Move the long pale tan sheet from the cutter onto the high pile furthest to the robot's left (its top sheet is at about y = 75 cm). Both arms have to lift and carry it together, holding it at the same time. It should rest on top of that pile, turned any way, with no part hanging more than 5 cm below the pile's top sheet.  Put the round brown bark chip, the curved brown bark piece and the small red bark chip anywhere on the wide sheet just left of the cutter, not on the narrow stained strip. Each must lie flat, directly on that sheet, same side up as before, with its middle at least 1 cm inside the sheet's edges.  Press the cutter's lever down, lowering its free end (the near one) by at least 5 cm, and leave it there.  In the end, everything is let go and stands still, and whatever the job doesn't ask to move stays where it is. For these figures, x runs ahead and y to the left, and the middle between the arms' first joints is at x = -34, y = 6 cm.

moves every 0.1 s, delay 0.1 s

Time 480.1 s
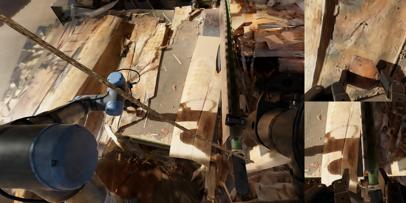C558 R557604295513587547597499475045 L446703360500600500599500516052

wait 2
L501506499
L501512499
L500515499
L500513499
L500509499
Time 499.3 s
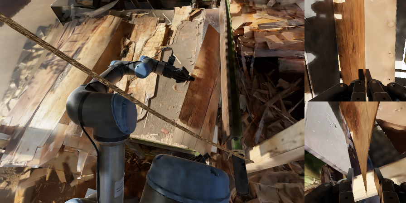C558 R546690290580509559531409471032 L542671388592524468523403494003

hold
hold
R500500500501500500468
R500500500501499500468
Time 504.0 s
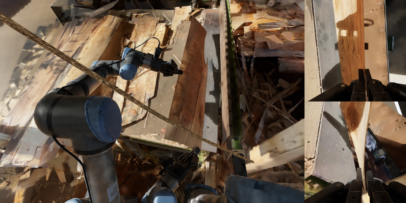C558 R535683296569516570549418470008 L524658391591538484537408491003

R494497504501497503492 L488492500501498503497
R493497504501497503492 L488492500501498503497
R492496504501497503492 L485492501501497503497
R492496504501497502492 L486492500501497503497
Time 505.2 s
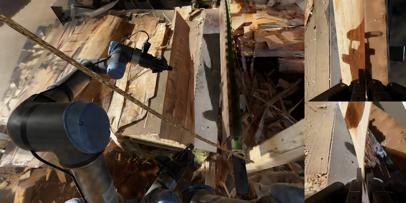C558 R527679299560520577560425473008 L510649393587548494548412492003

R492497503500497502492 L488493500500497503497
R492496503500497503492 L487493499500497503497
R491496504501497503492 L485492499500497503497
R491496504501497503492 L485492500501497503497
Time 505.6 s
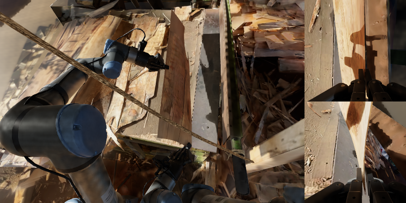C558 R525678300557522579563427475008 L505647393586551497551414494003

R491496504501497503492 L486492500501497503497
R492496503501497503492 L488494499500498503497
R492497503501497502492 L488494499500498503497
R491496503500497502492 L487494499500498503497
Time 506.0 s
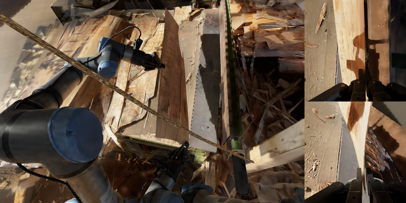C558 R522677301554523581566429476008 L501645393584554500554416495003

R490496504500497503492 L486492499501497503497
R490495504500497503492 L485492500501497503497
R491496504501497503492 L485492499500497503497
R492496503501497502492 L488494499500498502497
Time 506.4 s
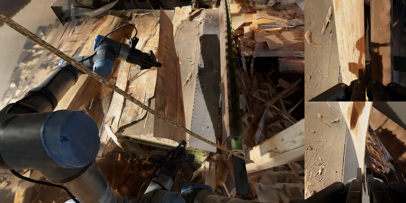C558 R519676302550525583569431478008 L496642393582557503557418496003

R492497503501497503492 L488494499500498502497
R491496503500497503492 L487494499500497503497
R490496504500497503492 L485493499500497503497
R490496503500497502492 L485493499500497503497
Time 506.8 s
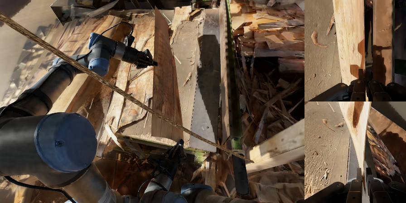C558 R516674303546526585573434481008 L491640393580559506560420498003

R490496504501497503492 L485494499500497503497
R492496503500497502492 L487495499500497503497
R491496503500497502492 L487495499500498502497
R491496503500497502492 L487495499499498502497
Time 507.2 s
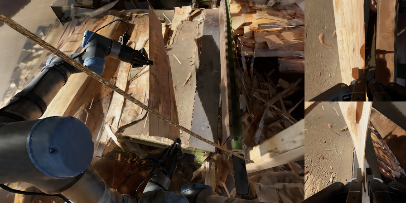C558 R513673304542527586575436483008 L486637393578562509562422500003

R490495503500497503492 L485494499499497503497
R489495503500497503492 L485493499499497503497
R490495503500497502492 L485494499500497503497
R491496503 L487495499
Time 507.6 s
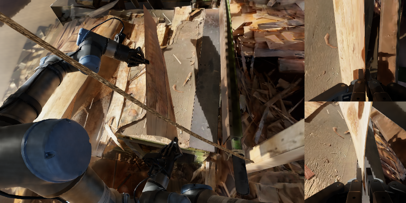C558 R509672305539529588578438486008 L480635393576564511565424502003

R491496503500498502492 L487495499500498502497
R491496503500498502492 L487495499499498502497
R490495503500497503492 L485494498499497502497
R490495503500497502492 L485494499500497502497
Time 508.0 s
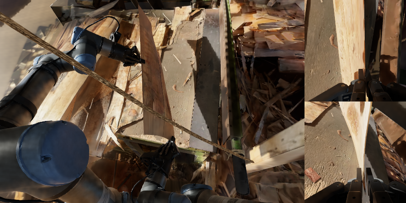C558 R506670306535530589580441489008 L475633393573567513567426505003

R490495503500497502492 L484495498500497502497
R491496503500497502492 L487497499500498502497
R491496503500497502492 L487496498499498502497
R491496503500497502492 L487496498499498502497
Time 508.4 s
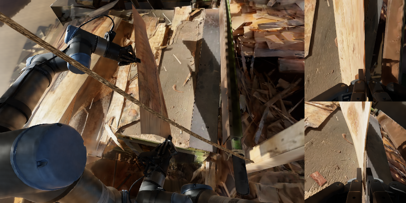C558 R502669307531532590582443492008 L470632393572568516568427507003

R490495503 L484495498499497502497
R491495503500497501492 L484496498499497502497
R490495503 L484496498499497502497
R492496503500497501492 L487497498
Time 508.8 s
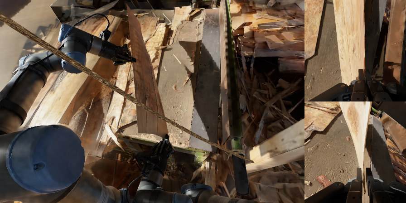C558 R499667307527533591583444495008 L464630393569570518569429510003

R492496503 L488497499499498501497
R492496503500497501492 L487497499499498501497
R490495503500497501492 L485497498499497501497
R490495503500497502492 L484496498499497501497
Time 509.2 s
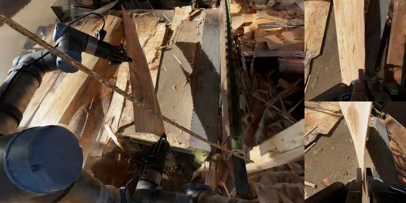C558 R496666308525533591583445497008 L459629393568571519570430512003

R491496503500498501492 L484497498499497501497
R493497502500498501492 L487498498
R493497502 L487498498500498501497
R492497503500497501492 L486497498500498501497
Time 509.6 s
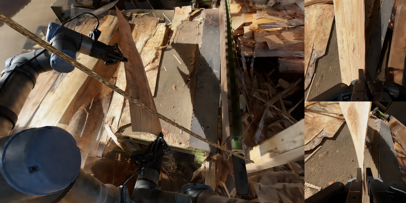C558 R493665309522534592584446500008 L454628393567572521570430515003

R490496503 L484497498500497501497
R491496503500497500492 L484497498499497501497
R491496503500498500492 L484497497
R492497503 L486498498499498501497
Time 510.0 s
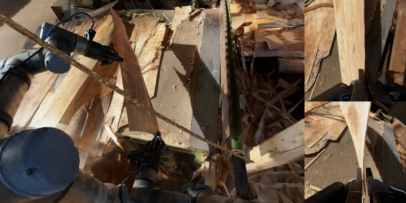C558 R489664310518534592585447503008 L448627392565572523570431517003

R493497503500498500492 L487499497499498500497
R493497502501498500492 L487499497
R491497503500497500492 L484499497499497500497
R491497503501497500492 L485498497
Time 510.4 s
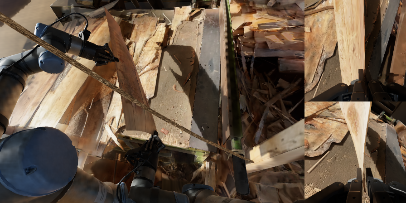C558 R486663311515534593585447506008 L442626392565572524570431519003

R491497503500497500492 L484498497500497500497
R494497502 L488499497
R493497503500498499492 L487499497500497500497
R493497503 L487499498
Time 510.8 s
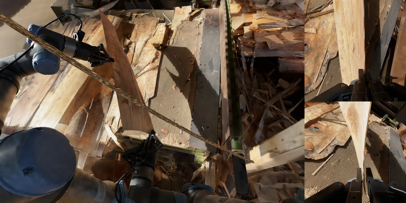C558 R483662311513535593585447508008 L438625391564572526569431521003

R491497503500497499492 L484499497499497500497
R492497503 L485500497499498499497
R492498503501497500492 L484500497500497499497
R494499503 L488500497
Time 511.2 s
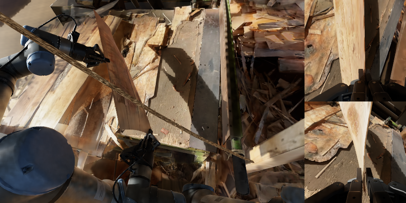C558 R480662312510534593584447511008 L431625391563572528568431524003

R494498503501497499492 L487499496500498499497
R493498503 L487499496500498499497
R492498503500497499492 L484499496500497499497
R492498503 L485500496
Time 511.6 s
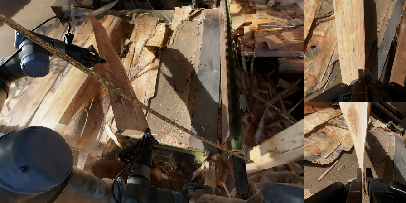C558 R478661313507534594583446513008 L427625390563571530567430525003

R492497504500497499492 L485500496500497499497
R494498503 L488500497
R494499503501498499492 L488501496500497499497
R494499503501498499492 L487501496
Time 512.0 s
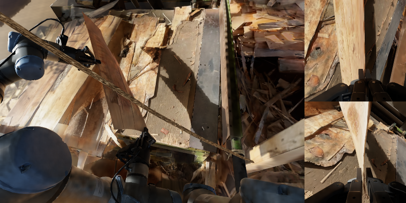C558 R475661314505534594582445516008 L421624389563571533566429527003

R492499504501497498492 L484501495500497498497
R493498504501497498492 L485500496500498498497
R492499503501497499492 L485501495500497498497
R494499503 L489501496
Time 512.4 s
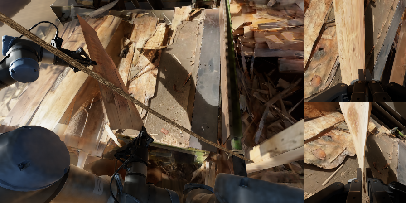C558 R473660315502533595580443518008 L416624388563569535563428529003

R494499503501498499492 L488501496501498499497
R494499504 L488501496501498498497
R493499504501497498492 L485502495501497498497
R493499504501497499492 L485501495500497498497
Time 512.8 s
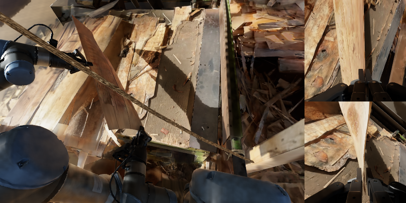C558 R470660316500532595579442519008 L410625387563568538561427529003

R493500504502497498492 L485502494500497498497
R494500503 L488501495
R495500504501498498492 L488502495501498498497
R495499504501497499492 L488502495501498498497
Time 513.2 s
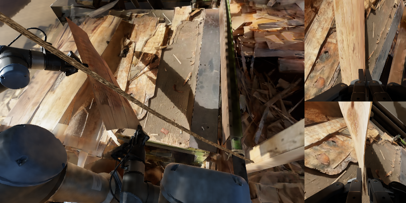C558 R468660317498530595577440521008 L405625386563566541559425531003

R493500505501497498492 L486503494501497498497
R493501504502497498492 L486502494501497498497
R493501504502497498492 L486502494501497498497
R494501503501498499492 L489502494
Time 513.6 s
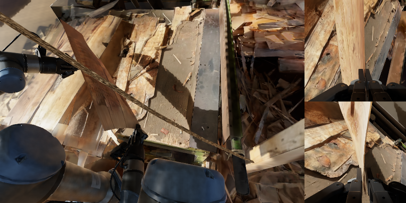C558 R466660319495528596575438523008 L400625384563564544556423531003

R494500504501498499492 L489502495501498498497
R494501504501498498492 L488503494501497498497
R494501505502497498492 L486504493501497498497
R493501504502497498492 L486504493501497498497
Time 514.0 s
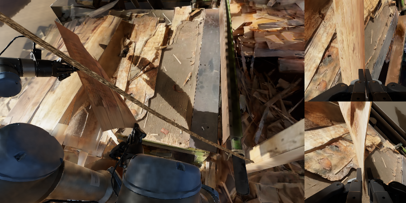C558 R464661320493527596573436524008 L395626382563562547553422532003

R494501505502497498492 L486504493501497498497
R494501504502497498492 L489503494501497498497
R495501504502497498492 L490503494501498498497
R494502504502497498492 L489503494502498498497
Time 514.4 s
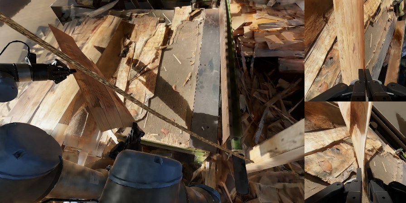C558 R462661321490525596570433525008 L389627381562559551550420532003

R493502505502497498492 L487504493502497497497
R493502505502497498492 L487504492502497497497
R493502505502497498492 L487505492501497497497
R495502504501497499492 L490504493
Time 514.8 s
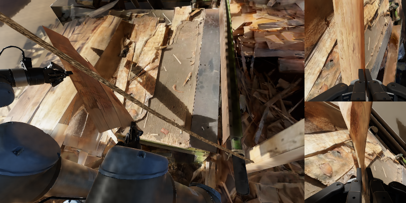C558 R460662323487522597568431525008 L384628378562556555547417531003

R494502505502497499492 L490505494501498498497
R494502505502497498492 L490505493502497498497
R493503505503497498492 L487505492503496498497
R493503505502497498492 L488505491502497498497
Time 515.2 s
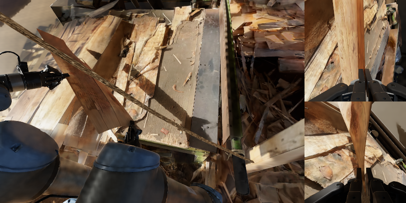C558 R458662325484520597565429526008 L380629376561553558544416531003

R493503505502496498492 L488505492502497498497
R494502505502497498492 L490505493501498498497
R494502504502497498492 L490506493501498498497
R494503505503497498492 L490505493502498497497
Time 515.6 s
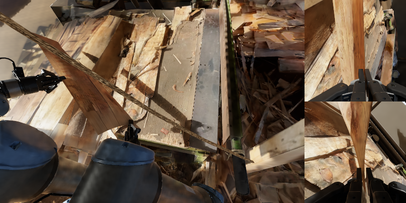C558 R456663326481518596562426526008 L375630374560550562541414530003

R493503505503496498492 L488508492502497497497
R493504506503496498492 L488508492502496497497
R493503505502496498492 L488507491502497498497
R494503505502497498492 L491506492502497498497
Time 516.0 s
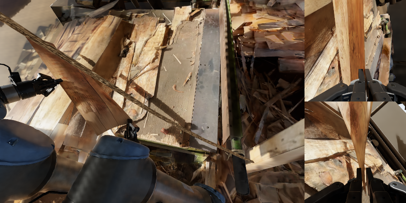C558 R454664328478515596559424526008 L370632371559546566537412529003

R494503505502497498492 L491506492502498498497
R494503505503497498492 L491507493502497498497
R493504506503496498492 L489507491502497498497
R493504506503496498492 L489508491502496497497
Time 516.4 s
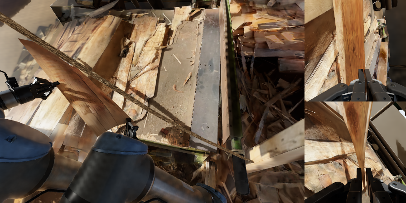C558 R452665330475513596556421526008 L366634369557543570534410527003

R492504506503496498492 L488507491502497497497
R494503505502497499492 L491506493502497498497
R493503505502496499492 L491507493502498498497
R494503506502496498492 L491508492502497498497
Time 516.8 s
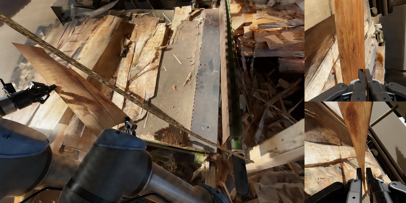C558 R450666332470510595554420525008 L361636366555539574530408525003

R492504506503496498492 L490509491502497498497
R493505506503496498492 L490510491502496498497
R492505506503496498492 L490509491502497498497
R493503505502496498492 L492508492502497498497
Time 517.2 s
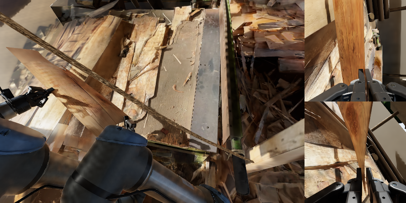C558 R448668334467508594551418525008 L358638363553535577528407524003

R493503505502497498492 L492508493502497498497
R493504505502496499492 L491509492502497498497
R491504506503496499492 L490509491502497498497
R492504506503495498492 L490510491501497497497
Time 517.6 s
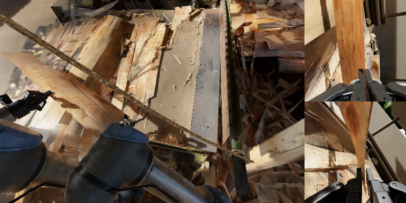C558 R446669336463506593548416525008 L354640360550532580525406522004

R492504507503496498492 L490510491501496497497
R493504505502496498492 L492509493501497498497
R492504505502496499492 L492509493502497498497
R492503505502496498492 L492510493502497498497
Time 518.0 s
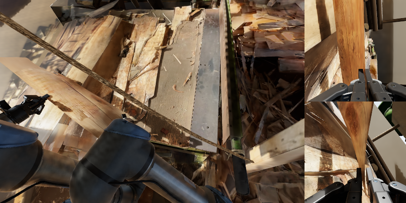C558 R443670338459504591545414524008 L349643357547528584522405520004

R491504507502496498492 L490511491501496498497
R491504507501496498492 L490511491501496498497
R491505507501495499492 L490511491501497498497
R492504505501496499492 L493509493501497498497
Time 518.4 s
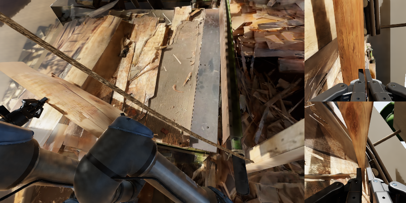C558 R441671341455503589542413524008 L346646355543526586519404519004

R492503505502496499492 L493509493500497498497
R491503505501496498492 L492510493500497498497
R490503506501496498492 L491510492500497498497
R491504505500496498492 L492510493500497498497
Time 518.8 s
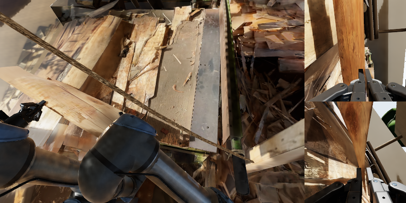C558 R438673343450503587539411525008 L341649352540524588516403519004

R492502505501496499492 L493509494500497498497
R492503504501496499492 L494509495500497498497
R493502504501497499492 L494508495
R493502503 L495507496500498499497
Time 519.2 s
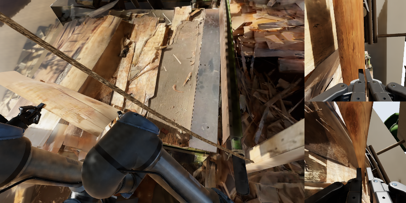C558 R435673345447503585537411526008 L339651350537523590514403519003

R493502503500498499492 L496507496
R494502502500498499492 L496506497499498499497
R494502502500497499492 L497506497
R495502502 L497506497499498498497
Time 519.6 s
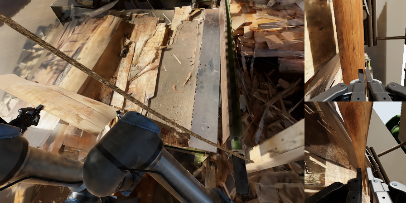C558 R433674346445503584535410527008 L336653349535523591512403520004

R495501502500498499492 L498505497
R495501501 L498505497
R496501501499498499492 L498504498
R496500501 L498504498499499499497
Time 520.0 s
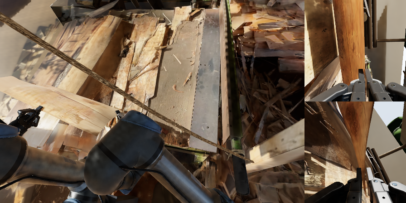C558 R432675347444504583534410527008 L335654348534522591511403519004

R496499501 L499504498
R497499501 L499504498
R497499501500499500492 L500503499
R497499501 L499503499
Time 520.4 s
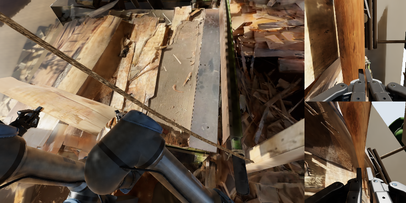C558 R431675347444505582534410528008 L334655347533522592511403520004

R497500501 L499503499500499499497
R497499501500499500492 L499504498
R497499501 L500504498
R497499500500498499492 L500504498
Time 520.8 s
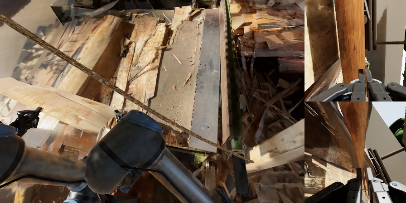C558 R431675347443505582533410529008 L333655347532522592510402520004

R497498501 L500503499499500499497
R497498500 L499504499
R497499501 L499504499
R497499500 L499504498499500499497
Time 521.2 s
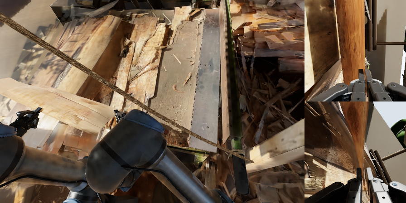C558 R430675348442506581532410529008 L333655347532522592509402520004

R498499500 L500503499
L501503499
L502502500
L502502500
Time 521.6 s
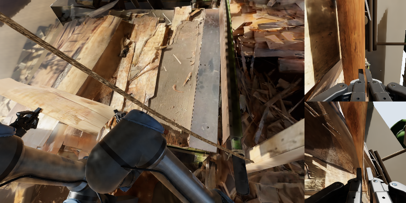C558 R430675348442506581532410529008 L332656347532522592509403520004

L502502500
L502502500
L502502500
L502502500
L502502500
L502502500
L502502500
L502502500
L502502500
R499500500500499500526 L501503498497501499497
R499500500500499500526 L500505496495502499497
R501499497500499500526 L499510493495502499497
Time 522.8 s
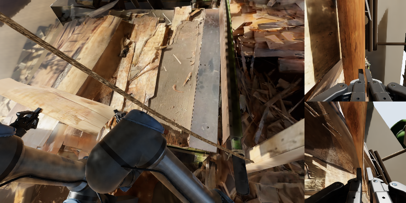C558 R429675348441506581532410529014 L332656346532524592509403522004

R505500494500500500515 L497512493
R505499494 L498511494
R505499492 L498511495
R507499490 L499513494498500500495
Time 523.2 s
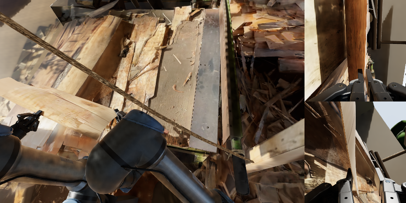C558 R431675346441506581532410530034 L332660344533526591509403525006

R509499488 L498515494
R509498488 L498516494497500501493
R509498488 L498516495497500501493
R508498488 L498516494496500501492
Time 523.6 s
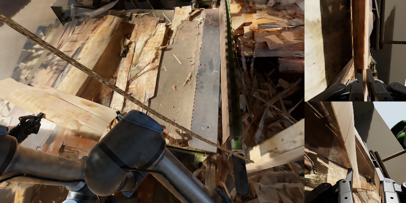C558 R434675342441506581532410530034 L331664342533528590509404527009

R508496488496501499500 L499514496496500501511
R507495487493502497500 L499512497496500501510
R507494486490503496500 L500511498496500501510
R506495488491502497500 L500509498496500501507
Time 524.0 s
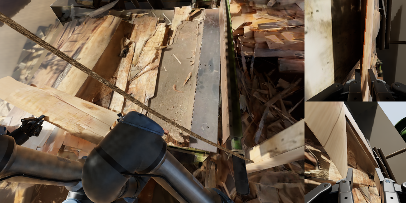C558 R436674338443512581530411534034 L330669341533533588511406531017

R507496487491502496500 L500508498495500501513
R508497487492501494500 L500507499495500502513
R508498485491501492500 L500507500494500502513
R507498488493500494500 L501505500495500502500
